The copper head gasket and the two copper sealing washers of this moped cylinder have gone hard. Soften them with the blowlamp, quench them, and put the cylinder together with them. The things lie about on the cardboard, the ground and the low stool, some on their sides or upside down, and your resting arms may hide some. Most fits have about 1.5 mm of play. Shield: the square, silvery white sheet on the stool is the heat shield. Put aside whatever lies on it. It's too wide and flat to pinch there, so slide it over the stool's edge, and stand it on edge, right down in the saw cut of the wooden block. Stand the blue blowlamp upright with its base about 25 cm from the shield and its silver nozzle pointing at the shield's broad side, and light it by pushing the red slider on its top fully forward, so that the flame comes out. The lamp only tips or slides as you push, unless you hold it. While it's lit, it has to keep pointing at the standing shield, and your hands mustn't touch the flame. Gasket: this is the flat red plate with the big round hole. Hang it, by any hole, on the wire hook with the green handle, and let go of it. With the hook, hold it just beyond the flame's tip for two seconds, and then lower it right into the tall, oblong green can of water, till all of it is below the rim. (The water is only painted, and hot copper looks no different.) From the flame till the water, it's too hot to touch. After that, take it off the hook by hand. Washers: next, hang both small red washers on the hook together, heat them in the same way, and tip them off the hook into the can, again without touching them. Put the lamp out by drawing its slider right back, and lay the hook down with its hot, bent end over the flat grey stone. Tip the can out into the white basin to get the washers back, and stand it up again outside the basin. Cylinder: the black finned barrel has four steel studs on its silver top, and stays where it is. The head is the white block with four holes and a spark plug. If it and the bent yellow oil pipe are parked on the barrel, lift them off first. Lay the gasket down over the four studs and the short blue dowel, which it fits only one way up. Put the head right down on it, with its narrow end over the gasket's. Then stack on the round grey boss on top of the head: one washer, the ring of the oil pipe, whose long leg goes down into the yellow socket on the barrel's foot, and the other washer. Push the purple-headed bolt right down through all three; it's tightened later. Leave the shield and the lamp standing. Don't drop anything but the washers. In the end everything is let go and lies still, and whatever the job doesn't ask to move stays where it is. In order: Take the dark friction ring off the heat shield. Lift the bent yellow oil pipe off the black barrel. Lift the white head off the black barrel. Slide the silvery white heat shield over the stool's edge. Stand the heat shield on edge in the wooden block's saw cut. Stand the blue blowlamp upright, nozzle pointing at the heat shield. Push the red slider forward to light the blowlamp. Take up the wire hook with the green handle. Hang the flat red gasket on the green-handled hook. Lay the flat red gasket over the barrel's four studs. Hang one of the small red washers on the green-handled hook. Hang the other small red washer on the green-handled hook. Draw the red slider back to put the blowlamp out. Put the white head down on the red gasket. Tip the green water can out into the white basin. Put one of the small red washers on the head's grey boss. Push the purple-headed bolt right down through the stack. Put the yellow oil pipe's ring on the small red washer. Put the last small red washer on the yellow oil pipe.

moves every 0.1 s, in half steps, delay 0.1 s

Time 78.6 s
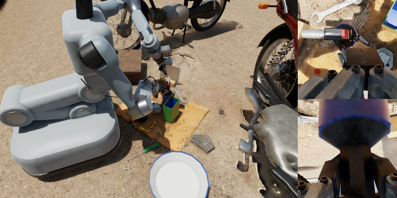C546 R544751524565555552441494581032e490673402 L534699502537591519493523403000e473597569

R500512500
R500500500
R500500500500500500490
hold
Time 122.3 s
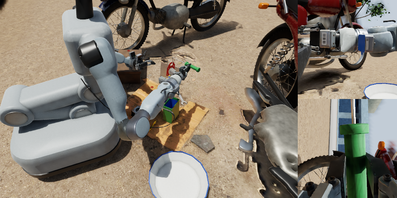C546 R574672497562495578488401503022e483661360 L505679503556462426420498440100e387665549

R509492444494488494490
R509494456497492495490
R509498466498496497490
R507502467496496498490
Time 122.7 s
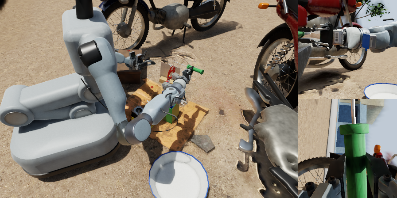C546 R575670488556495582484401505022e484654351 L505679503556462426420498440100e387665549

R508502461496494498490
R512500449495492496490
R513502439492490495490
R516506430492488495490
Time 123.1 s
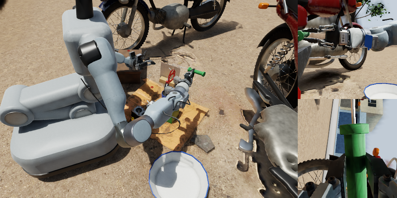C546 R575670479551496586482402507022e485648345 L505679503556462426420498440100e387665549

R517506427494486494490
R519514430491488494490
R517518439491490494490
R514516455495492496490
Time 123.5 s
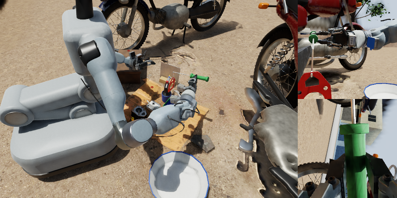C546 R577672466541499591477403509022e486641340 L505679503556462426420498440100e387665549

R510518465496494498490
R507520471496494498490
R507520474496494498490
R507514478496496498490
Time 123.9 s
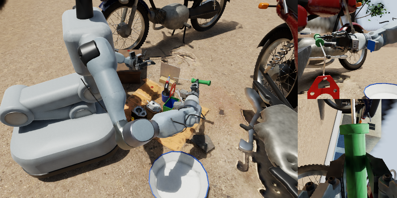C546 R578676461537499593474404509022e487639339 L505679503556462426420498440100e387665549

R505512482496496498490
R505510485
R505512485497498499490
R503512486497496499490
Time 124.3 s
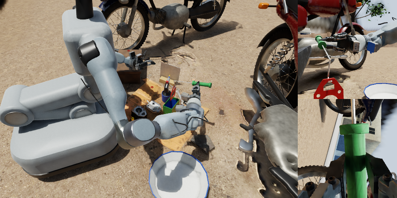C546 R579677458534500594473404510022e488639340 L505679503556462426420498440100e387665549

R503510486
R505506490
R501504494
hold
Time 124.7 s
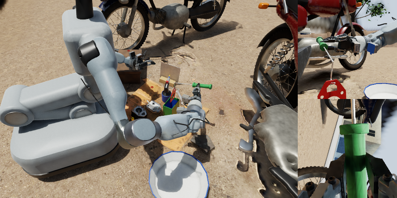C546 R579679457533501594472404511022e488639340 L505679503556462426420498440100e387665549

hold
hold
hold
hold
hold
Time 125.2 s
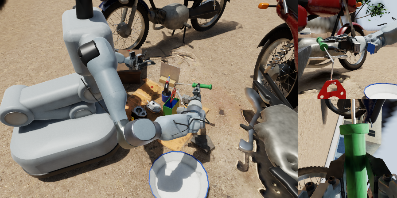C546 R579679456533501594473404511022e488639340 L505679503556462426420498440100e387665549

hold
hold
R503518505499498498490
R508536509
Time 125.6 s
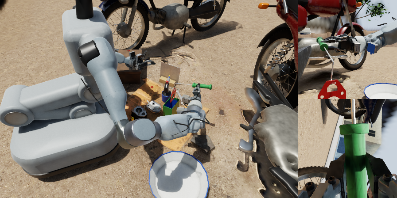C546 R580680456532501595471405511022e488640341 L505679503556462426420498440100e387665549

R507554507
R504560502498500501490
R503566501
R504564502
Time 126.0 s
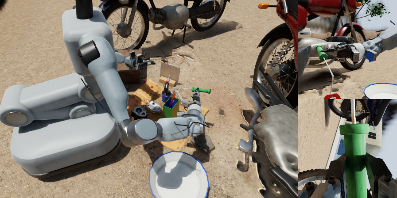C546 R580691457532502595471405512022e490645346 L505679503556462426420498440100e387665549

R503568501
R504568499 Le500506488
R504568499 Le500508488
R504566499
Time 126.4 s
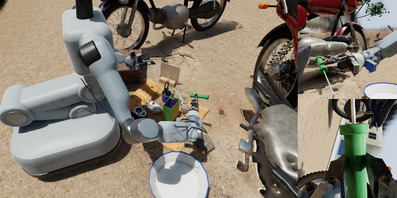C546 R580704457532502595472405511022e491651353 L505679503556462426420498440100e387665548

R502568499
R503568498
R504560499
R504550499
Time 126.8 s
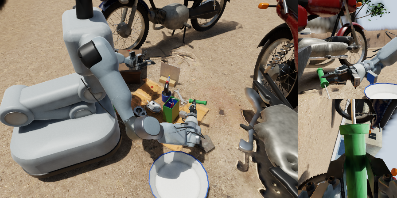C546 R580717457532502595472405511022e493656360 L505679503556462426420498440100e387666547

R504526499
R503510501
hold
hold
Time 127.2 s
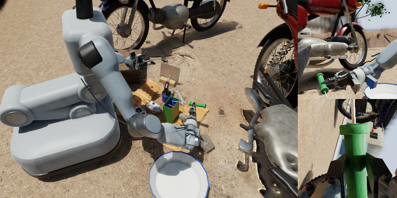C546 R580721457532503595472405512022e494658363 L505679503556462426420498440100e387666547

R499480503
R499460503
R500436500
R497426502
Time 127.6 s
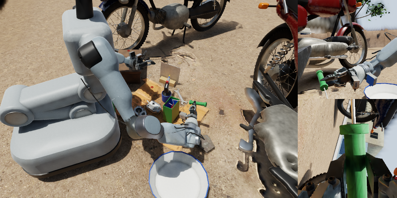C546 R581712457533503594472405513022e493655358 L505679503556462426420498440100e387666547

R496444505
R494444506
R495436503
R500444500
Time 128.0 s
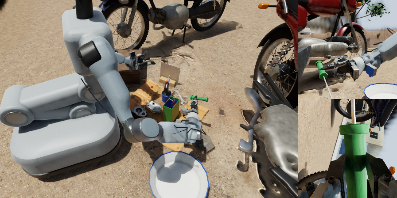C546 R581703457533503594472405513022e491650352 L505679503556462426420498440100e387666547

R498442504
R495436503
R498442501
R497442502
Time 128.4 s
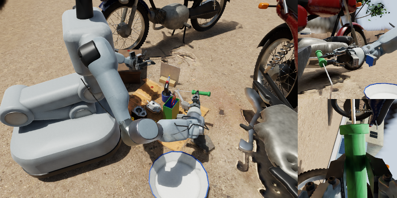C546 R581691457532502595471405512022e490645346 L505679503556462426420498440100e387666547

R494438502
R498444501
R495444496503500501490
R493438486505504504490
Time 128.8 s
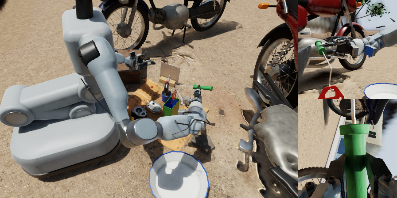C546 R581681457533502594473404512022e489639341 L505679503556462426420498440100e387666547

R496448486
R489464476505508504490
R488466456509516511490
R483470442510518512490 L518508484
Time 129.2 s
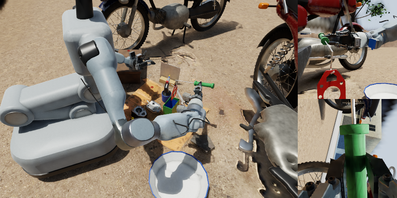C546 R580671450540499592478403509022e485632335 L505679503556462426420498440100e388667547

R479478442510518512490 L535516470
R479482442512518514490 L547516462
R479482442512518514490 L548516464
R481482441510518512490 L547516462
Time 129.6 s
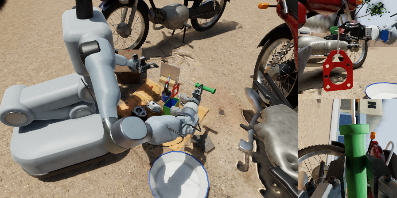C546 R578666437554495584488401502022e480620327 L512683496556463426420498441100e393670543

R479484442510518512490 L547518462e543526467
R481486453510516512490 L549518461e545524466
R483490463508512509490 L551516464
R489496483503506505490 L549516465
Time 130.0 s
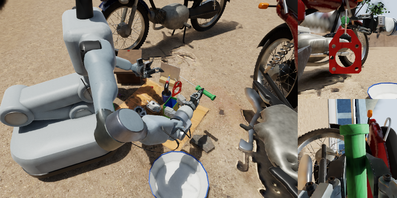C546 R576662426564493576495400495022e478609323 L522687487556463426420498441100e402675537

R492504498 L547516462
R495502503 L528508477
L525500479
L530500476
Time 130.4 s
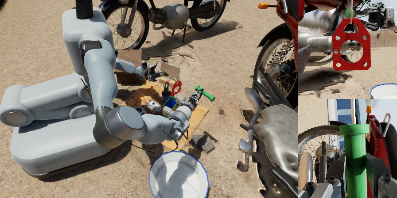C546 R575662426565493576495400495022e478606323 L528690482556463426420498440100e409677533

L529496471
L516496485
L511494488
L513492487
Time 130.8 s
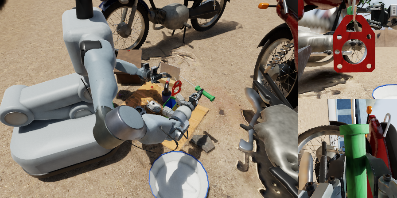C546 R575663426565494576496400495022e478606323 L532689477556463426420498440100e412678531

L513490484
L513490487
L511492488
L510490489
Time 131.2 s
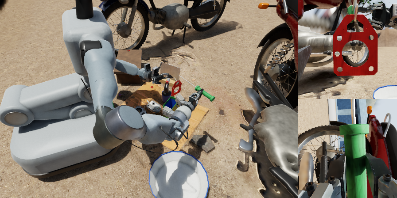C546 R575663426565494576496400495022e478606323 L534688475556463426420498440100e413678530

L510490489
L508492490
L506494494
L503496498
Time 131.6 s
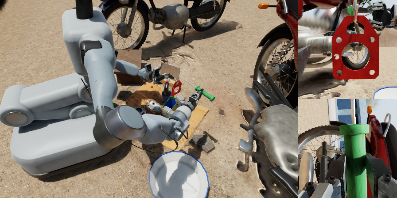C546 R575663426565494576496400495022e478606323 L535687473556463426420498440100e414678530

L503496501
L503496501
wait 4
L513506480
L524512460500498500500
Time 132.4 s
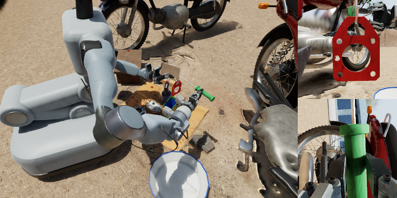C546 R575663426565494576496400495022e478606323 L537687472556463426420498440100e415679528

L529516450500496500500
L526518456
L519512471501498502500
L519500478
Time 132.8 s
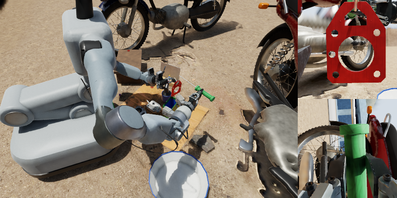C546 R575663426565494576496400495022e478606323 L542690463557463427421498439100e419680524

L516494480
L515490478
L511492483
L510492486
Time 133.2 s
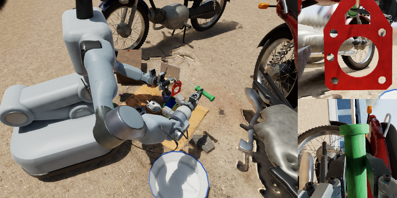C546 R575663426565494576496400495022e478606323 L545689459558463427421498438100e421680522

L508494487
L508494487
L507494488
L507494488e508498509
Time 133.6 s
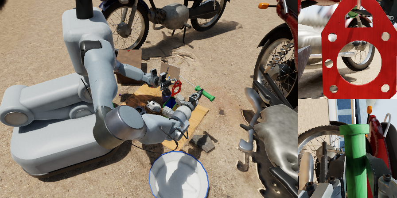C546 R575663426565494576496400495022e478606323 L547687457558463427421498438100e423680521

L503496493500500500460e505498511
L499500498500500500460
L499502503500500500460
L498502501499500498460
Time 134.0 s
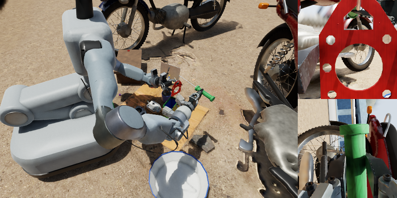C546 R575663426565494576496400495022e478606323 L547687456558463427421498438081e423680522

L498502501499500498460
L501502502500500500460
hold
hold
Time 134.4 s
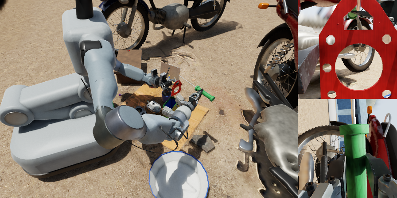C546 R575663426565494576496400495022e478606323 L547687456557463427421498439081e423680522

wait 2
L498490501
L498480501
L489472512
L482470524
L477470534
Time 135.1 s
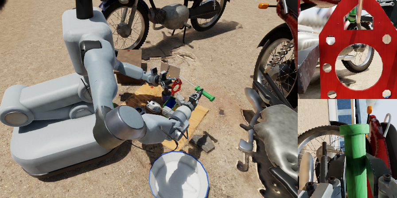C546 R575663426565494576496400495022e478606323 L546683458558463427421498439081e420679525

L474468534
L470478539
L466486546
L459496543508498509490
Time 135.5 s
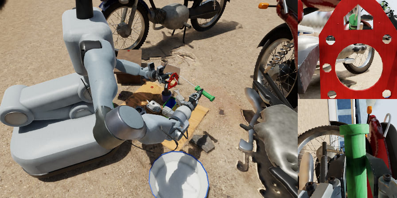C546 R575663426565494576496400495022e478606323 L540678467558463427421498439081e412678531

L455502534517498515490
L455496515521500517490
L462494501525500520490
L462498494526500521490
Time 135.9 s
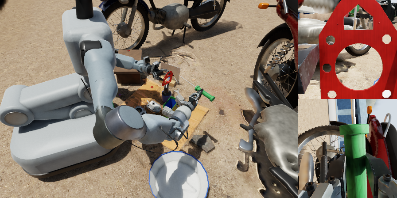C546 R575663426565494576496400495022e478606323 L533681472563484424423496437081e400673540

L461502492526498521490
L456516491526498521490
L451526491526500521490
L451536491527500523490
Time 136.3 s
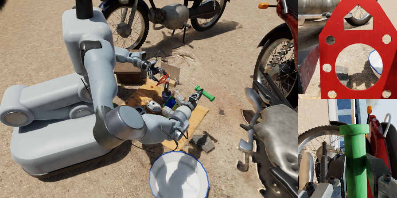C546 R575663426565494576496400495022e478606323 L525687471565511425424495435081e391666549

L451538491527500523490
L449540488526500521490
L450542490526498521490
L450544490525498524490
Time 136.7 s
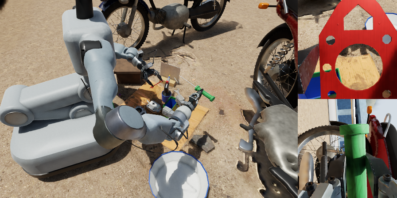C546 R575663426565494576496400495022e478606323 L516697471562538431427496432081e386661554

L452544488524498522490
L453544490524498522490
L452546488524500522490
L457546490525500520490
